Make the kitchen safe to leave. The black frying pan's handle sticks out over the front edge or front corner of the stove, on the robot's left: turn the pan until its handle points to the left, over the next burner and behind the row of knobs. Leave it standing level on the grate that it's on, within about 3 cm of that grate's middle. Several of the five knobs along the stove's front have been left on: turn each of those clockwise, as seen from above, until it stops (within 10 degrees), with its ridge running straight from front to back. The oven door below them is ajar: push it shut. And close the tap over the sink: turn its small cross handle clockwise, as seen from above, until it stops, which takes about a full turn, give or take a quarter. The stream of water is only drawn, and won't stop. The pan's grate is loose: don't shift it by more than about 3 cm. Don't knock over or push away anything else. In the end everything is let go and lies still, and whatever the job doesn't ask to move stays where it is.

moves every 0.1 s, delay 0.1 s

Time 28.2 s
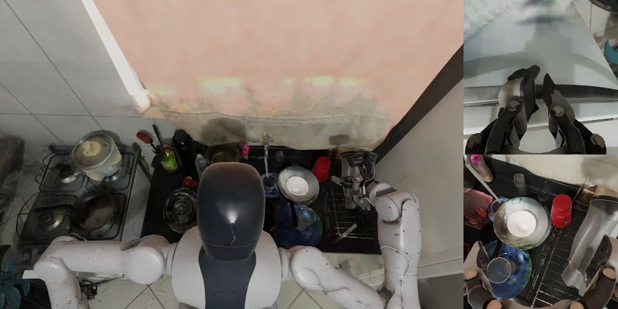C558 R606727368472559576594499534121e617722248 L323840262473593525411486456003e359712280

L498499512
L498500516
L498500518
L498500518
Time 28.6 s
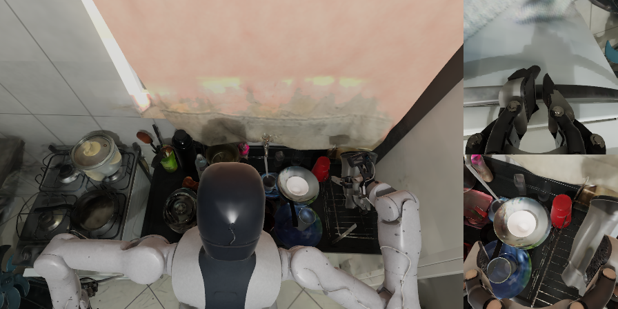C558 R606727368472559576594499534121e617722248 L323841265473593524411486456003e359711281

L498499516
L498499514
L498499513
L498499514
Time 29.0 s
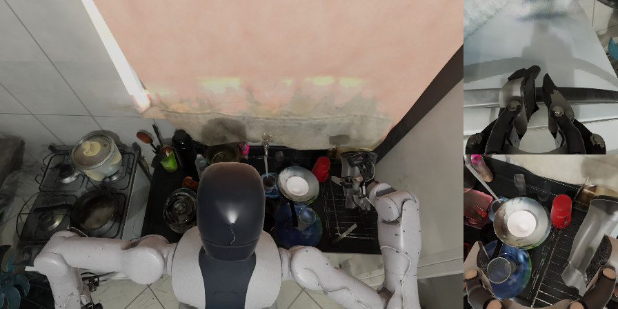C558 R606727368472559576594499534121e617722248 L323841270473593525411486456003e359710283

L498499514
L498499513
L498499508
L498499508
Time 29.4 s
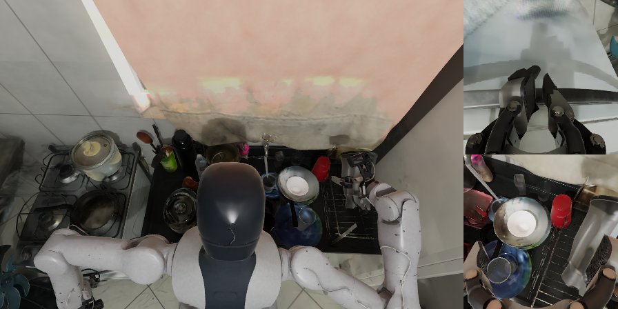C558 R606727368472559576594499534121e617722248 L323841273473593524411486456003e359709284

L498499508
L498499508
L498499508
L498499508
L498499508
L498499508
R485500510502490484460 L498498498
R469499520505480468460 L498497488
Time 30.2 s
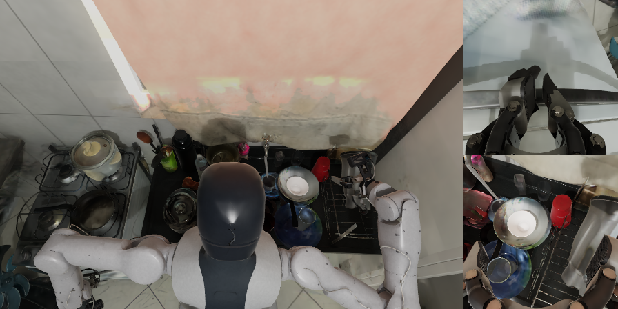C558 R605727369475560576592491538109e618721251 L323840273473593525411486456003e359709284

R456497526506474463466 L498489477501501500540
R456498526506474462486 L499482468499500500540
R456498526506474462495 L499472470498500501540
R455498525505473462500 L498465477498500501526
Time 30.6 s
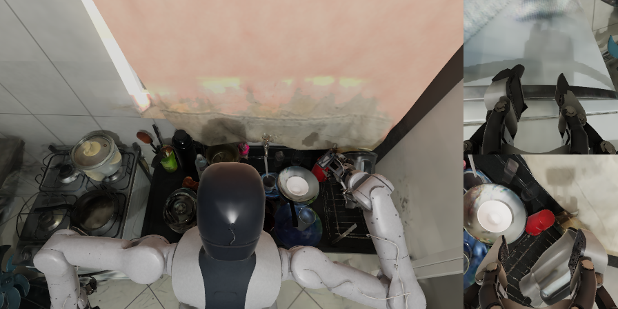C558 R590726379483564575555443561076e622719264 L323834264473593527411487456046e359708285

R455498525504473463500 L498469484498500500514
R456498525504472464500 L498476489498500500505
R458498523502470466500 L498487494
R458500522501471468500 L497495497
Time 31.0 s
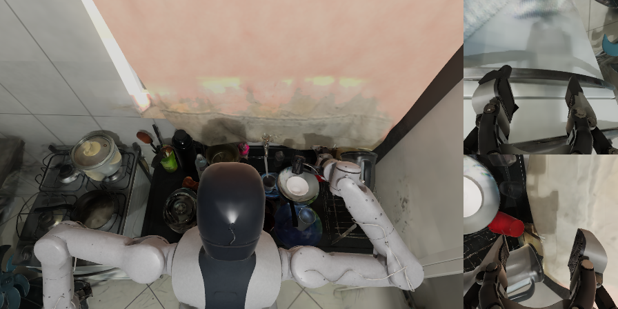C558 R574725389489567573492426566076e624714281 L324825260474593526411487457060e360705290

R475499514499481482500 L498499499
R477495514497477479500e487424504 L498499499
R477491519497469470500e475399507 L498499499
R475492522495460459500e463389516 L498499499
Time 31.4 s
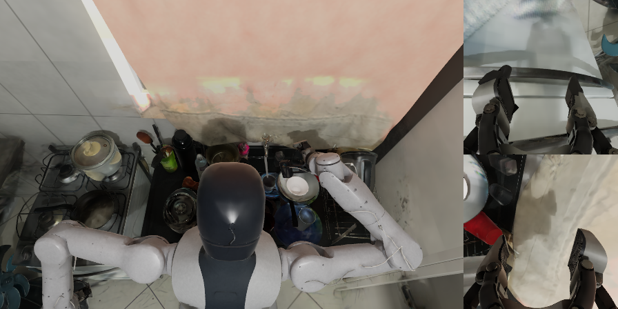C558 R559726394481569570461429559076e621702292 L323825260474593526411487456060e360705291

R481493523495457450500e449387521 L498499499
R483497524493455447500e434391526
R479502524491452446500e421400532
R475508524487449448500e412416541
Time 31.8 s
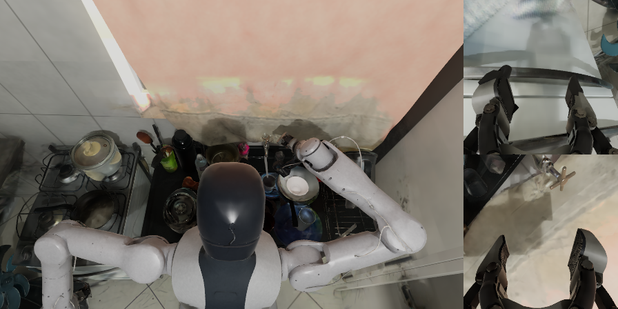C558 R547724402480576563417453531076e606677301 L323824260474593525411487456060e360705291

R472513524485448451500e409438549
R469517525483450456500e411463557
R467519525483455465500e420489560
R479513517490477483500
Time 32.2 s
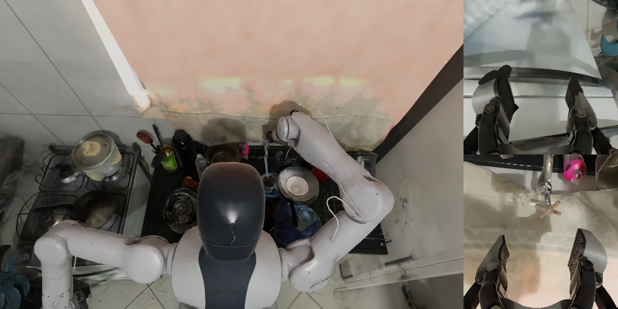C558 R535729410493593537405505469076e582660314 L323824260473593525411486456060e360705291

R492506508497495495500
hold
hold
hold
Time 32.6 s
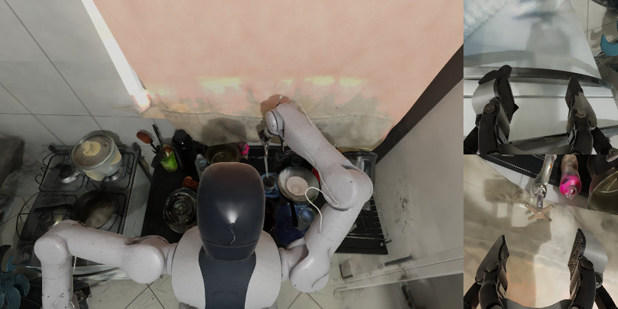C558 R533730412495594534407508465076e573661321 L323824260473593525411486456060e360705291

hold
R500508503
R500515506
R500527509
R500534512
R500531509
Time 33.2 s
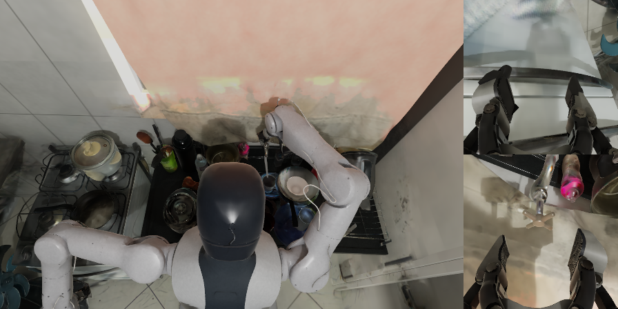C558 R532739415495594535407508464076e573663324 L323824260473593525411486456060e360705291

R500524507
R500511504
R501504502
R501500501
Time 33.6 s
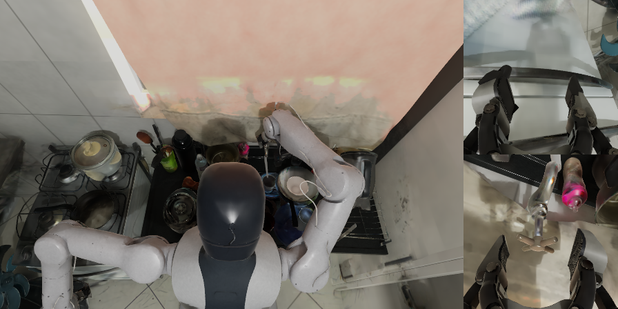C558 R532745417495594534407508464076e572666327 L323824260473593525411486456060e360705291

hold
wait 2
R500500500500500500467
R500500500500500500467
R500500500500512504478
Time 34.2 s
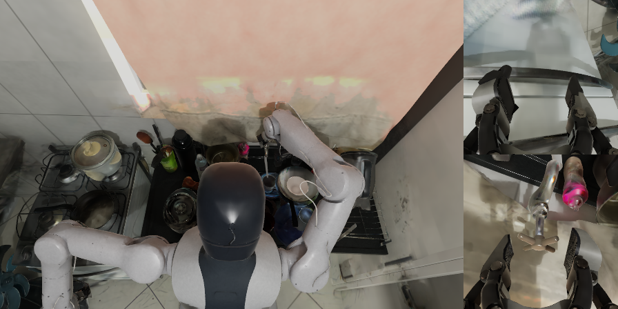C558 R532744417495594534407508465048e572666327 L323824260473593525411486456060e360705291

R500500500499524509495
R499500499499536514500
R499500499498544516500
R499500499498545517500
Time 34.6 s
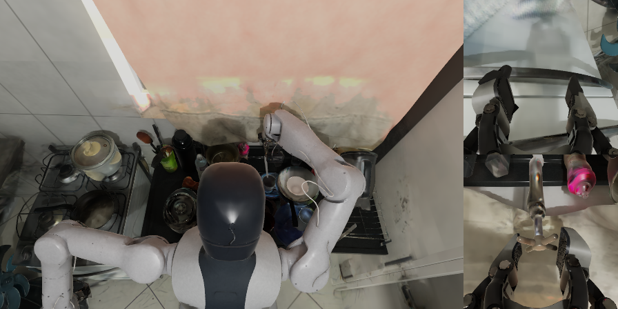C558 R533744417497594535401491514043e574668328 L323824260473593525411486456060e360705291

R499501500498545517500
R499501499498536515500e502502501
R498501499498528512500e488489496
R501498500499527509500
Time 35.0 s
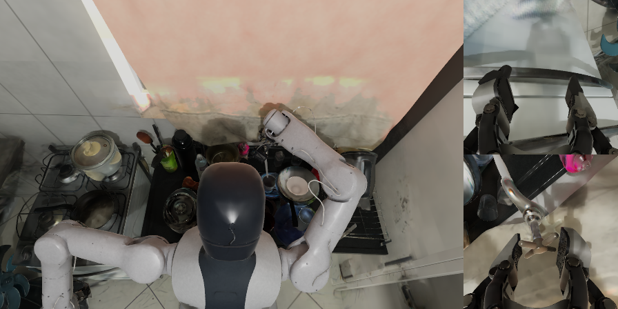C558 R532745417495594533428473564043e575669329 L323824260473593525411486456060e360705291

R501497501500527508500
R501497500499529509500e478484493
R501498500499530510500e472482492
R502498501499533510500
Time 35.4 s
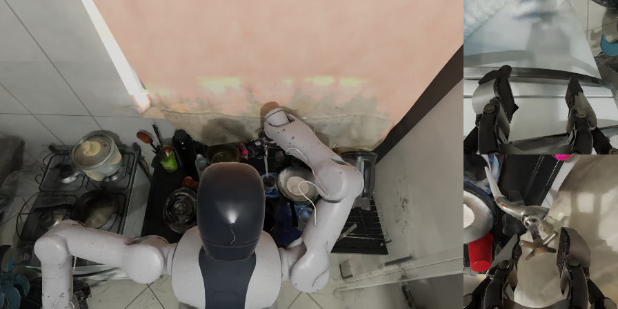C558 R533745417495594533466467588044e568664327 L323824260473593525411486456060e360705291

R502498500499536511500
R502498500499540513500
R502499500498544514500
R502500499498546515500e499500501
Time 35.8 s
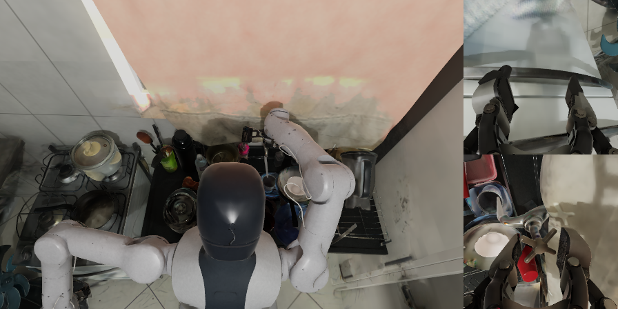C558 R533744417495594534528469591044e561660324 L323824260473593525411486456060e360705291

R501501499498546516500e508503502
R498501499498532513500
R497500499499518508500
R497501499499508504532
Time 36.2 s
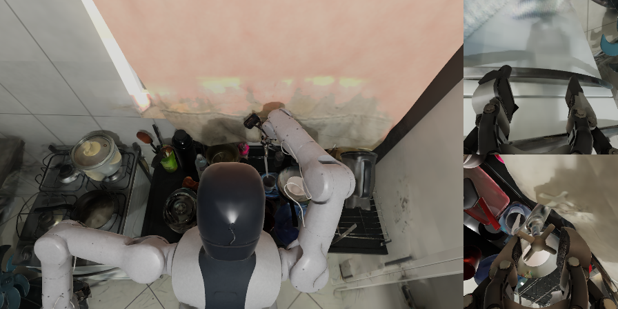C558 R534745417496594534572479567044e561661325 L323824260473593525411486456060e360705291

R497500499500502501532
R498500500500500500522
R498499501500500500505
R498499501
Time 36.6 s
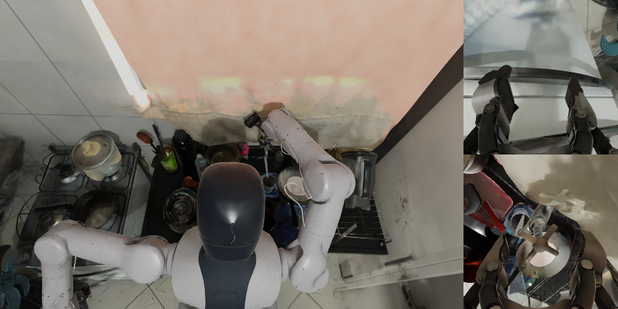C558 R534745416496594533573480565075e561661325 L323824260473593525411486456060e360705291

R498499501
hold
R499499500501487496500
R500499500501475492500
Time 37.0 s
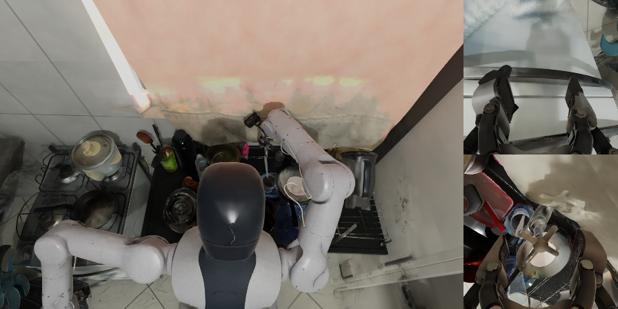C558 R533745417495594533567478571075e561661325 L323824260473593525411486456060e360705291

R501500500501463487500
R502500501502455483500
R501500500502455483500e516506502
R499500499501456485500e524510504
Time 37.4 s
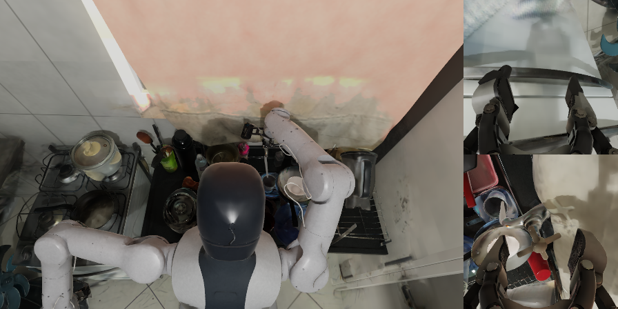C558 R534744417498594534508466594075e563662325 L323824260473593525411486456060e360705291

R497501499501460488500
R499501499501464489500
R498502498500467490500
R498502499500470491500
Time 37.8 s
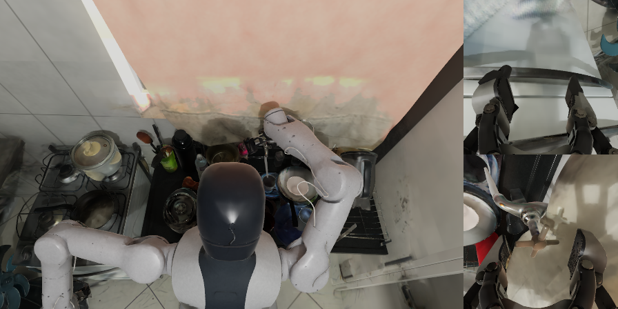C558 R533744417497594534451469581075e571665327 L323824260473593525411486456060e360705291

R498501499501471491500e505503501
R500500499501471490500e499498499
R501500499501464487500
R501500499501458484500
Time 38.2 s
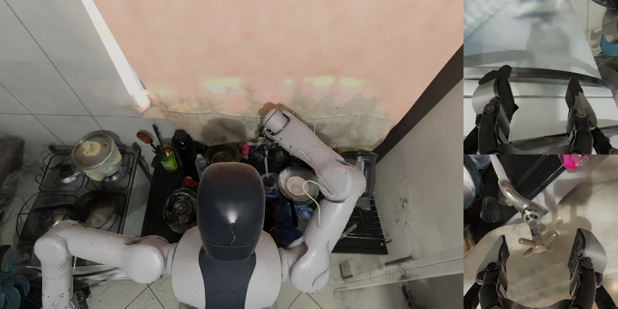C558 R532745417495594534416478549075e573667327 L323824260473593525411486456060e360705291

R502500499502453482500e484489495
R503499500502452481500e485489495
R504499499502453481500
R503499500502453482500
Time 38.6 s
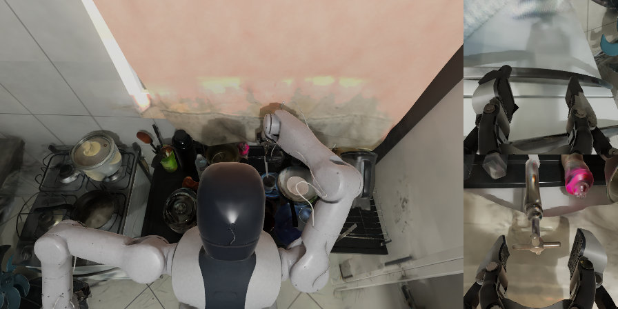C558 R531745417495594534402502480075e569664326 L323824260473593525411486456060e360705291

R503499500502453482500
R502499500502453482500
R502499500502467487500
R502499501501481493500
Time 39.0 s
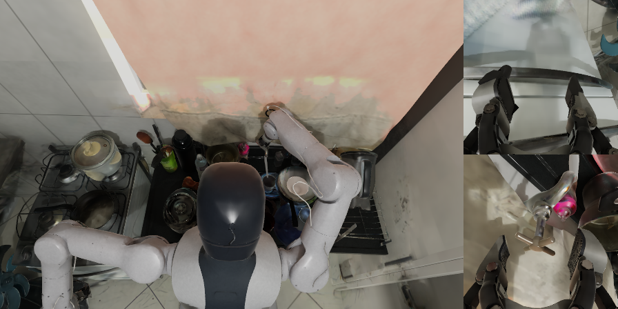C558 R532745416495594535435523427075e567663326 L323824260473593525411486456060e360705291

R501499500500492497467
R501499501500498499467
R501500501500500500478
R501500500500500500495
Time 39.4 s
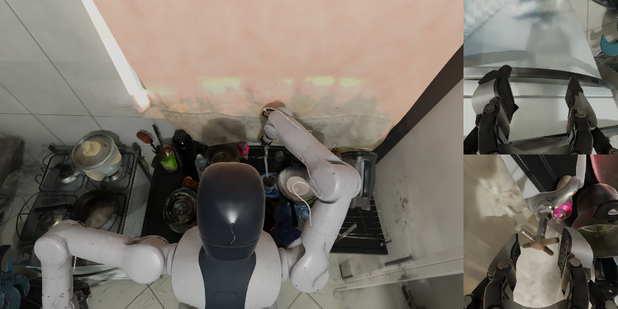C558 R532745416495594534441525423044e567663326 L323824260473593525411486456060e360705291

hold
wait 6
R500500500500508503500
R500500500500517506500
R501500500499525508500
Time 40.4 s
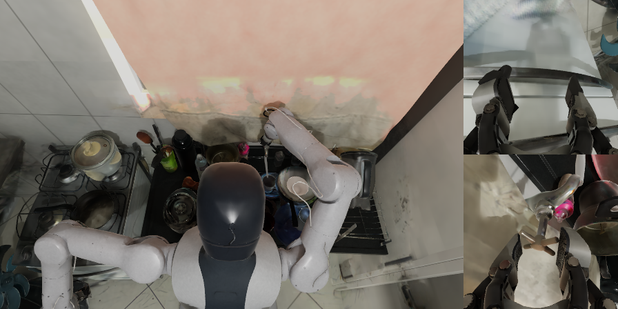C558 R532745417495594535431522431043e567663326 L323824260473593525411486456060e360705291

R500500500498529510500
R500500499498533512500
R499500499498536513500
R499500499498537514500
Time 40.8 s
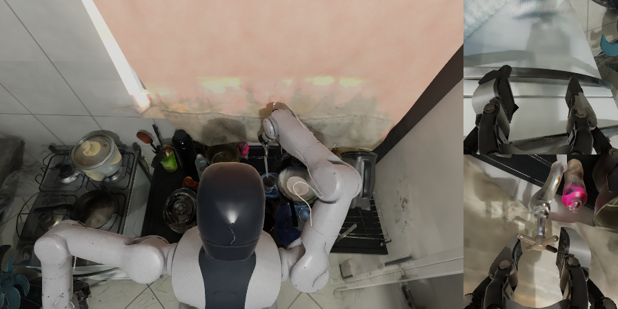C558 R532744417496594535404506471043e568663326 L323824260473593525411486456060e360705291

R499501500499537514500
R499501500499537514500
R499501499498537514500
R499501499498537514500
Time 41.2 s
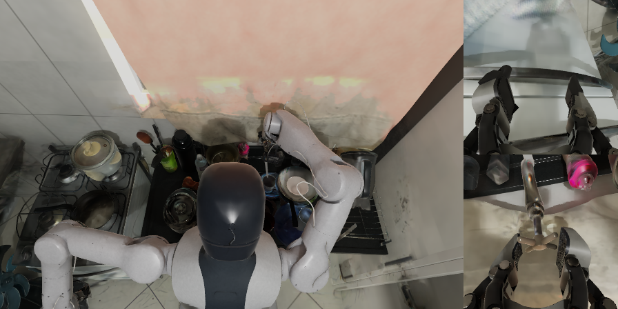C558 R533744417496594535405486526043e571665327 L323824260473593525411486456060e360705291

R499501499498537514500
R499501499498537514500e499501501
R498502499498537514500e488493498
R500500500498534512500
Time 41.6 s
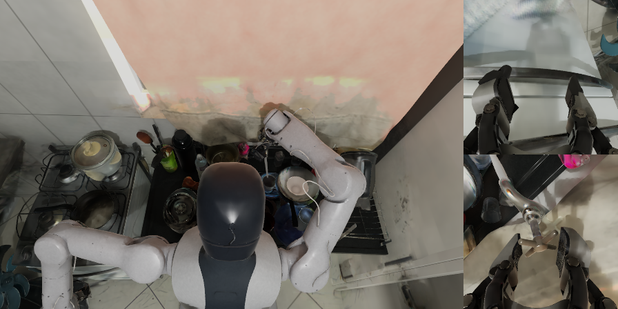C558 R533745417495594534434471570043e572666327 L323824260473593525411486456060e360705291

R500499500498532511500
R500499500499530510500e474486494
R501499500499527508500e473487494
R501499500499526507500
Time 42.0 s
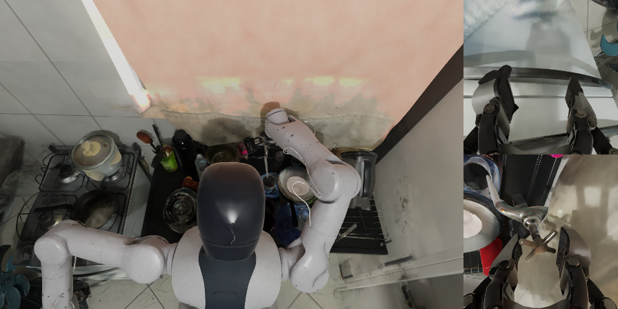C558 R533745417495594534476466591043e565662325 L323824260473593525411486456060e360705291

R501499500499526508500
R501499500499526508500
R501500499499526508500
R501500499498526508500e499500501
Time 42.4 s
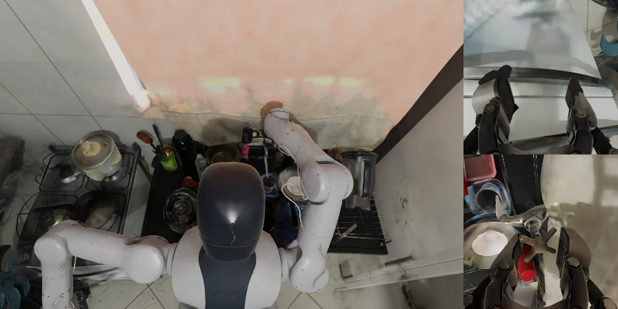C558 R533744417495594534518467593043e559660324 L323824260473593525411486456060e360705291

R500501499498526509500e504502502
R497501500499526510500
R498502499499526510500
R497501499499525510500
